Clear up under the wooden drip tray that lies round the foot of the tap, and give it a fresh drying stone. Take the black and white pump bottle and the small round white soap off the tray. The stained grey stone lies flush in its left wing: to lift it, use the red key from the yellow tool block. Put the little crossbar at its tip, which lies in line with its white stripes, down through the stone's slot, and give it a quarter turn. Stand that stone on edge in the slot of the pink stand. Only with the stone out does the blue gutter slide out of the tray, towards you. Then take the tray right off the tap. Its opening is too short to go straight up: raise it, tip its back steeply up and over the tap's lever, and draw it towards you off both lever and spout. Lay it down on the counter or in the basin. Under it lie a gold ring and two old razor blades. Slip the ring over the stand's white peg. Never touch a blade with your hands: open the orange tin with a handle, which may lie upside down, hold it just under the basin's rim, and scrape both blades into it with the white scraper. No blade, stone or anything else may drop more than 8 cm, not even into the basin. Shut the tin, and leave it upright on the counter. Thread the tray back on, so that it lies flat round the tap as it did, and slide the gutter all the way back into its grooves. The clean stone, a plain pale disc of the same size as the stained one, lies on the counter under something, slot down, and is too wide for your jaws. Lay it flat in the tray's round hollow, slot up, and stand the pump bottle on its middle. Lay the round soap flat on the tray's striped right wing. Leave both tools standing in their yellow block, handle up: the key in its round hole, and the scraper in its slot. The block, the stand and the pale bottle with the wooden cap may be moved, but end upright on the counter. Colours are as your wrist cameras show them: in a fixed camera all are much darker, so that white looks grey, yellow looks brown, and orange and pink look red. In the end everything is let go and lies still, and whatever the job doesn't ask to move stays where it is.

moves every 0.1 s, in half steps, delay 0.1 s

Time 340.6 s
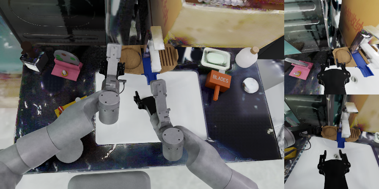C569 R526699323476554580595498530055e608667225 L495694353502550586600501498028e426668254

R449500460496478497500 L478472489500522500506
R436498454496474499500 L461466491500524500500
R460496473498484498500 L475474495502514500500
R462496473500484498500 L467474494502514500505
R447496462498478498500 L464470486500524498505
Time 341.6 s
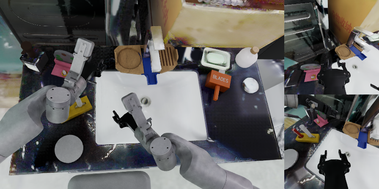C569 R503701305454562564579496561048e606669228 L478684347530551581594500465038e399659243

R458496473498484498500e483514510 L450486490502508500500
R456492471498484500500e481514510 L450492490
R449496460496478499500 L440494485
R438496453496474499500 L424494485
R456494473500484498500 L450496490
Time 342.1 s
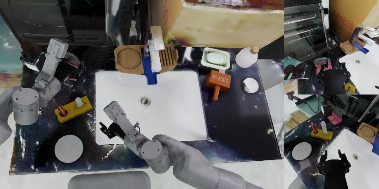C569 R491701295445565552566497575048e602671233 L462683344533550580592500461038e387652233

R458494473500484498500 L452496490
R449498462498478498500 L444494487
R440496457496476499500 L426496487500502500500e472476451
R458496473498484498500e483492538 L450496490e484486466
R456494471498482498494e483488544 L446498491
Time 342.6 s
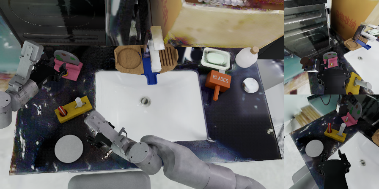C569 R480701286439568540553498585048e596672239 L449682341534550579592500460038e380645223

R452496468499478496494 L438498488
R442496459498476498500 L424498487
R458496471498484498500 L448498490
R458496471498482498500e474484546 L447502495
R447496462496478499500e467478557 L437506496
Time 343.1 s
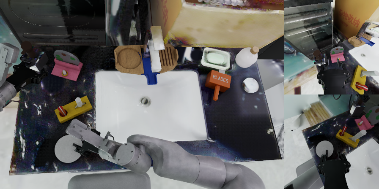C569 R470702278435571527538500592042e590671248 L435682338535550579591499459038e376639216

R445494465499476496500 L425508497
R459494475500484498500 L451504498
R478494489500492500500 L467512508500498502513
R494498497e502472528 L476520517500498500513
Re508466529 L480522517500498500508
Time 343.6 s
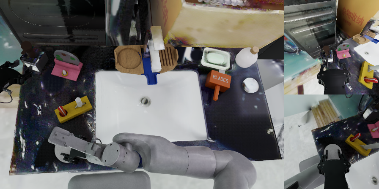C569 R461701271433572517527502596042e584668256 L423685339533551579592500461049e375636213

R503498508 L484518514
R501498504 L487514512
L491512509
Re504476520 L493508509
Re505472522 L495506507502498500500
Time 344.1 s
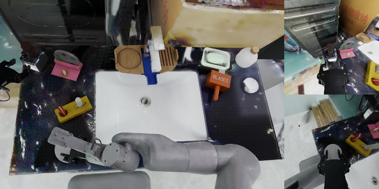C569 R462701272433572518527501596042e585664259 L419690342533551579592501461050e376638214

R503498506 L495506507
L495508507
L495508507
Re501486510 L499502504
Re501486510
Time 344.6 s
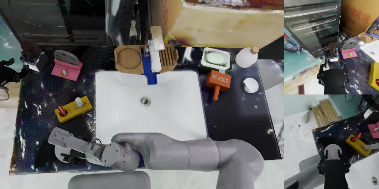C569 R462701272433572518527501596042e586661262 L417691343532551580593501463050e377639215

R501498504 Le502510498
Le502510498
hold
hold
hold
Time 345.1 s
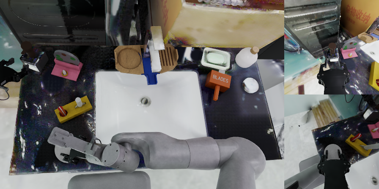C569 R462701273433572519527500596042e584660263 L417691343532550580593501462050e377640215

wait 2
R473508507
R444516517500502500500
R451510512
R449512511
R442522517500502500500
R453514510
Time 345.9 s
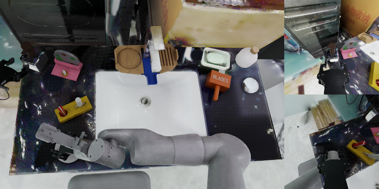C569 R450706277434573520529500596042e575662265 L418691343532550580593501462050e377640215

R476514501
R490522501
R498526498
R503524496
R511514493
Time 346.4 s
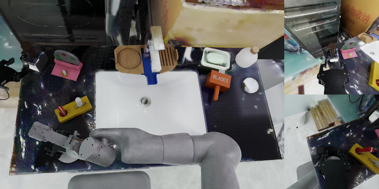C569 R447710277434572520529500596042e572663266 L418691343532550580593501462050e377640215

R517508494
R529502488501500504500
R542500483
R552504479501500504500
R552504481501500506500
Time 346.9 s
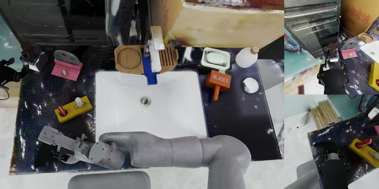C569 R454710275431570521529500596042e580663263 L418691343532550580593501462050e377640215

R554506479501500506500
R554506479501500506500
R554506479501500504500
R554506479501502504500
R554506479501502506500
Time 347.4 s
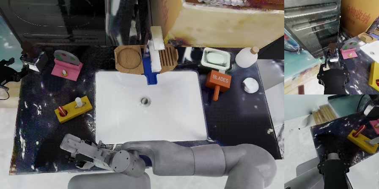C569 R467710271427565522529500596042e595659256 L418691343532550580593501462050e377640215

R554506477501500506500
R554506479501500504500
R554506479501500504500
R550506482501500506500e550480451
R544506484e543482454
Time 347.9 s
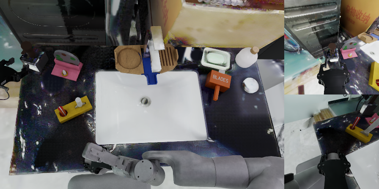C569 R479710266423560523528499596042e607653248 L418691343532550580593501462050e377640215

R536508485498502502500
R519504492
R517504490
R517502490500500502500
R517504492
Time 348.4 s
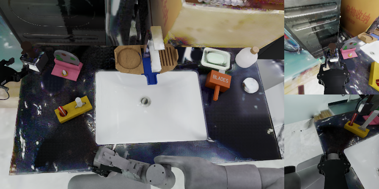C569 R485710264422558524529500596042e613650242 L418691343532550580593501462050e377640215

R515504492
R511504493
R511502493
R511502493
R513502492
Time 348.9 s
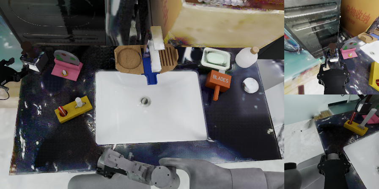C569 R488710263422558524529500596042e616648239 L418691343532550580593501462050e377640215

R507504493
R503504496
R499502496
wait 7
R498486500503500510500
R496472499506500519500
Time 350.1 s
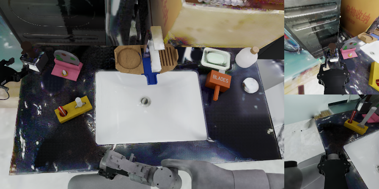C569 R488709262420555524529500596042e617646237 L418691343532550580593501462050e377640215

R513470494501506526500
R529474488496512529500
R542490485487520526500
R546500480479522523500
R548504478476524521495
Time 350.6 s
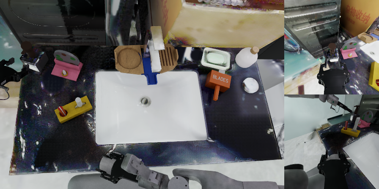C569 R493702259412535532539514591042e622641229 L418691343532550580593501462050e377640215

R546502480478524521495
R546502478478524521500
R546502480478524521500
R546502478478524521500
R544500478478522521500
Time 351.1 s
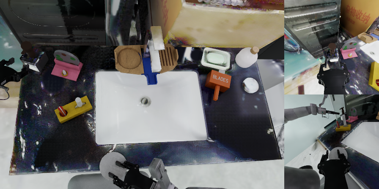C569 R504700255414524545551539576038e625638222 L418691343532550580593501462050e377640215

R539502477479522523500
R538504479479522523500
R532506480477520525500
R524506483479518525500
R518508484479516525495
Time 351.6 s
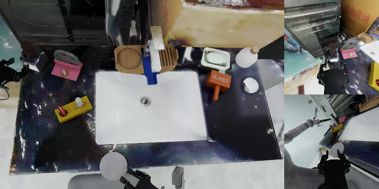C569 R513700250420515558552564556038e625639219 L418691343532550580593501462050e377640215

R512510484477516527495e494528485
R506512487479514527500e492534483
R504516485477514529500
R500516488477512529500
R497514490479512529500
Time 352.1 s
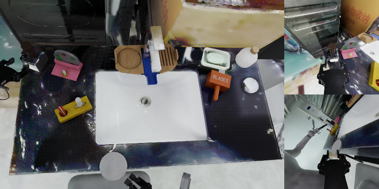C569 R515703248425508565539586534034e623646216 L418691343532550580593501462050e377640215

R495514493479512529500
R495516493479512529500e486536466
R495516491479512529500e487532457
R498518488477514529500
R498518488477512529500
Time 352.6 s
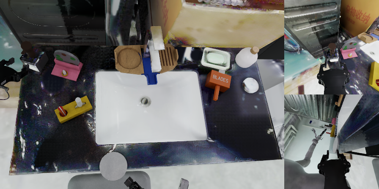C569 R514707246431502573516598513034e619655211 L418691343532550580593501462050e377640215

R497516490479512527500
R499510494488508516500
R496508501495504507500
R495510507499502504500
R493508509499502506500
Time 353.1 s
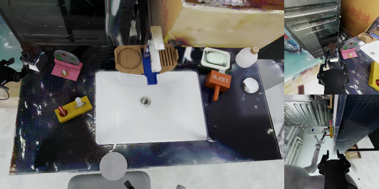C569 R513710245436500576503600502034e616659207 L418691343532550580593501462050e377640215

R493508509497502506500
R495508509e494508487
R499504506e497504488
R502504502
hold
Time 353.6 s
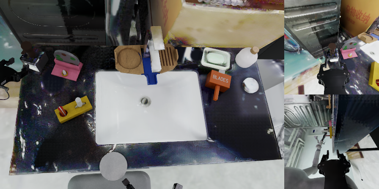C569 R512711246436500577500600500034e615661206 L418691343532550580593501462050e377640215

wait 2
R491500511
R484500520
R485496522
R488494520
R488496518
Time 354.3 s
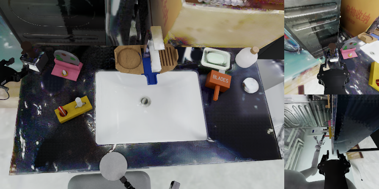C569 R509712249436501577500600500034e614663206 L418691343532550580593501462050e377640215

R490496515
R492496513
R494498513
R492498513
R492500513
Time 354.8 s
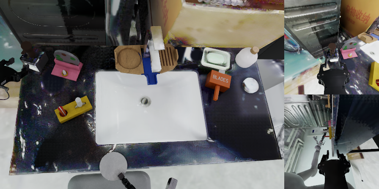C569 R507712251436500577500600500034e613664207 L418691343532550580593501462050e377640215

R493500511
R497500506500502500466
R501498504500502500466
R501498504500500500478
R500498502500500500492
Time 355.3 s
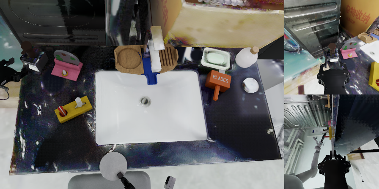C569 R506712252436500577500600500009e613664208 L418691343532550580593501462050e377640215

R502500502500500500492
R502500502500500500492
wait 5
R501472506503502496492
R503444510505502493492
R506442519510504483492
R512460531517506472492
R511466537518506469492
